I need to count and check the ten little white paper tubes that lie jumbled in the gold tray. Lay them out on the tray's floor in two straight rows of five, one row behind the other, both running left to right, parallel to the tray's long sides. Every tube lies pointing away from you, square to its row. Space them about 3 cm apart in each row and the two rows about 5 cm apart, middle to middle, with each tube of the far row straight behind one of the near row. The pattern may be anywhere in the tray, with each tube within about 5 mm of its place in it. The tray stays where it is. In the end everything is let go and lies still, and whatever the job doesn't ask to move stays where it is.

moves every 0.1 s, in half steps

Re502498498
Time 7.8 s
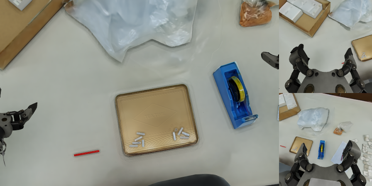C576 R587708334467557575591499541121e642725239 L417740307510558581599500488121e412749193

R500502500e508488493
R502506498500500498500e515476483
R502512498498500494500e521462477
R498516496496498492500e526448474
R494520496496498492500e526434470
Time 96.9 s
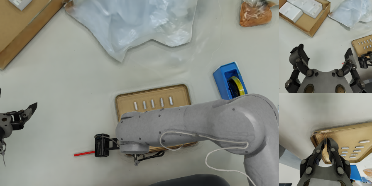C576 R499802283500600500498500600007e555683280 L417740307510558581599500488121e412749193

R500466502500514500500
R500458504502528500500
R500472504502518500500
R500490502
hold
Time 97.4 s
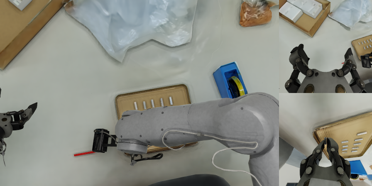C576 R499796283500600500510500599007e557680280 L417740307510558581599500488121e412749193

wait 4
R502498506500512500500
R501498510500526500500
R501498516500532500500
R503500516500534500500
R503500520500536502500
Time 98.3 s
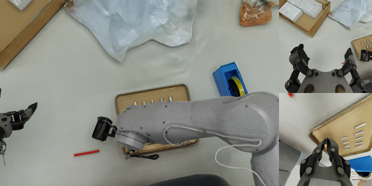C576 R500796286501600501535499594007e559681281 L417740307510558581599500488121e412749193

R501500518500536502500
R501500520500536500500
R501500518500534500500
R501502520500536502500
R501502520500536502500
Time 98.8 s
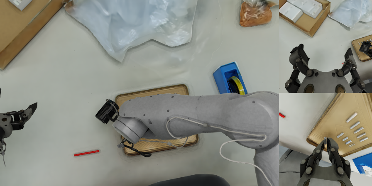C576 R500795291501600500564499577007e562684283 L417740307510558581599500488121e412749193

R503502520500536500500e502506502
R501502518500536500500e500504500
R503502522502534500500
R501502520500534500500
R503506520498536500500
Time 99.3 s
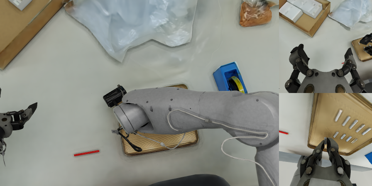C576 R501795296501600500586499552007e563686283 L417740307510558581599500488121e412749193

R501510520500536502500
R503514518500536502500e492502498
R503516516500534500500e484496495
R505508520504518496500
R501510510502518500500
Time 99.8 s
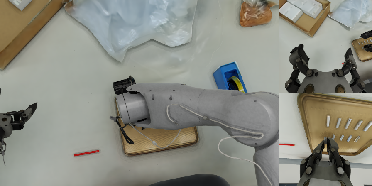C576 R501798300501600500596500528007e563688284 L417740307510558581599500488121e412749193

R502516506500524500500
R502514504498516500500e480492493
R500512502e469478488
R504510508
R502512504
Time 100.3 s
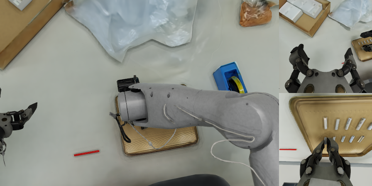C576 R501801301500600499598500517007e560687283 L417740307510558581599500488121e412749193

R500512502e478492493
R502510500e475486490
R504504506
R502504506
R500504502502500500514
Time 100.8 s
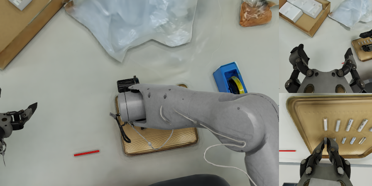C576 R501802301500600500598500517009e556686282 L417740307510558581599500488121e412749193

R502504500502500500510
R502504498500500500506
Re492496496
Re492496496
hold
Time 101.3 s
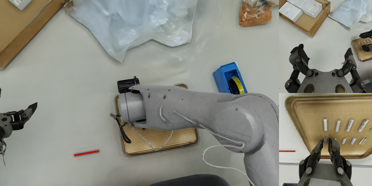C576 R501803301500600500598500517017e556686281 L417740307510558581599500488121e412749193

hold
hold
hold
hold
hold
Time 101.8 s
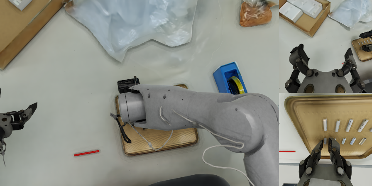C576 R501803301500600500598500517017e556686281 L417740307510558581599500488121e412749193

hold
R500478500
R500458500
R500444500504498500500
R502438502510494503500
R512416505512492505500
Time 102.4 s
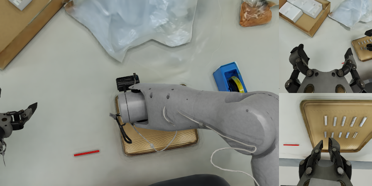C576 R502791301499600504598500520017e559675279 L417740307510558581599500488121e412749193

R524396507512492505500e534402468
R539390516514492505500e545396459
R557394520516492503500
R573406523516492503500
R579414523514492503500
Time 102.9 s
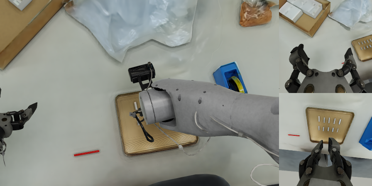C576 R514766305495599516596501528017e573654270 L417740307510558581599500488121e412749193

R575436521512496503500
R567454520510498505500
R565462516508496504500
R543476511
R543480511504498502500
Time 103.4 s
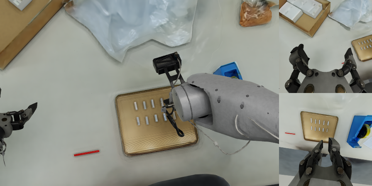C576 R529756310491597523595501532017e588646262 L417740307510558581599500488121e412749193

R555478513506496502500
R567474516508496502500
R546484509506498502500
R547486511506498502500
R557484516508496502500
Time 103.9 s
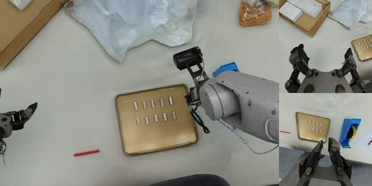C576 R541751313489595528593501536017e598643256 L417740307510558581599500488121e412749193

R569484516508498502500
R546490509
R544492509504498502500
R549492511506496502500
R551494511504498502500
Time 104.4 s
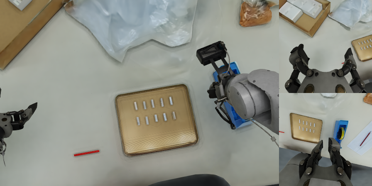C576 R556748317486593533592500539017e608643249 L417740307510558581599500488121e412749193

R540494508504498502500
R532496506
R518498503
R514498503502498500500
R516498503504498502500
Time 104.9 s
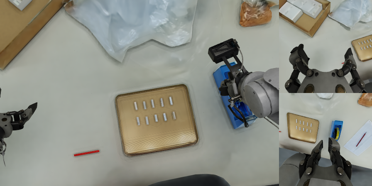C576 R562747319485592535591500540017e612644246 L417740307510558581599500488121e412749193

R516500503504498502500
R512500501
R510498501502498500500
R510500501504498502500
R512500501
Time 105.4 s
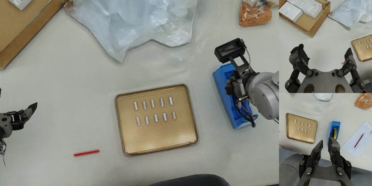C576 R565747320483591538591499542017e615644244 L417740307510558581599500488121e412749193

R510500501
hold
hold
hold
hold
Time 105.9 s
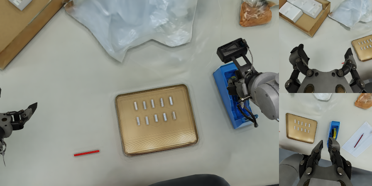C576 R566747320483591538591500542017e616644244 L417740307510558581599500488121e412749193

hold
hold
hold
hold
hold
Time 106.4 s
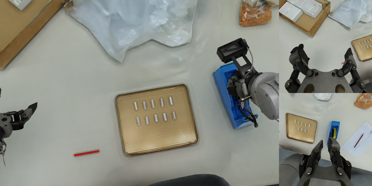C576 R566747320483591538591500542017e616644244 L417740307510558581599500488121e412749193

hold
hold
hold
hold
hold
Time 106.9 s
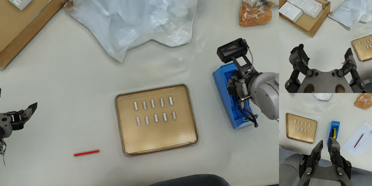C576 R566747320483591538591500542017e616644244 L417740307510558581599500488121e412749193

done
